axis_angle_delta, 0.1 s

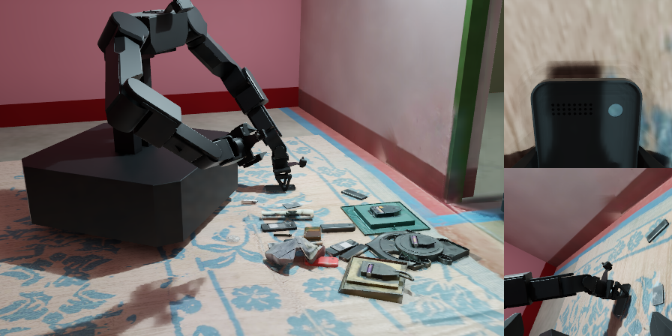R 408 -137 375, 30 95 -8, 51 -23 -83, 73. L 329 410 14, 13 7 -99, 43 -90 0, 51. Camera 952 -1662 883, -33 88 -34, 94 35 0

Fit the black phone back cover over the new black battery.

right position: 0.0 0.0 0.0; rotation: -0.24 0.64 -0.73 0.1; gripper: 7.4
left position: -0.1 0.0 1.7; rotation: 0.84 0.09 0.54 0.3; gripper: 4.2
